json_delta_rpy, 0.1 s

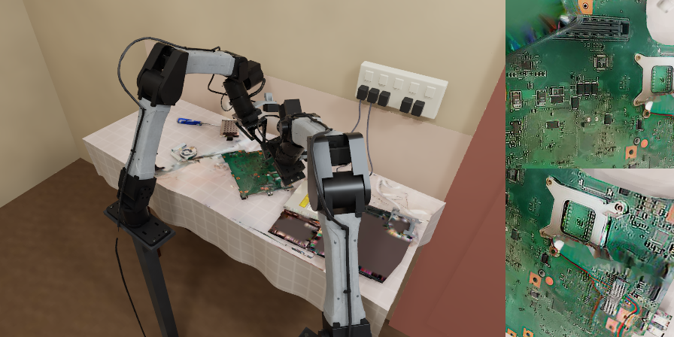R 333 95 81, 18 43 -88, -26 -85 -47, 87. L 403 225 92, 4 -47 -88, -44 -80 40, 88. Camera -347 -379 783, 59 49 -64, 64 -77 0

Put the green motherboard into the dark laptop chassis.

{"right": {"position": {"x": -0.7, "y": 3.4, "z": -0.8}, "rotation": {"roll": 0.0, "pitch": 0.9, "yaw": -0.8}, "grip": 0.90}, "left": {"position": {"x": 0.8, "y": 4.7, "z": -1.1}, "rotation": {"roll": 0.0, "pitch": -0.4, "yaw": -0.9}, "grip": 0.90}}
